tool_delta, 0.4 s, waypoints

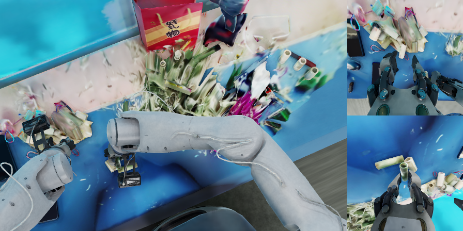R -189 1114 124, -26 95 -20, -95 -29 -14, 17. L -354 1036 162, -20 87 45, 91 0 41, 36. Camera 1148, 0 97 24, 100 0 0

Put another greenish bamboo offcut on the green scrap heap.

R503511461500500499483 L499500500500500501501
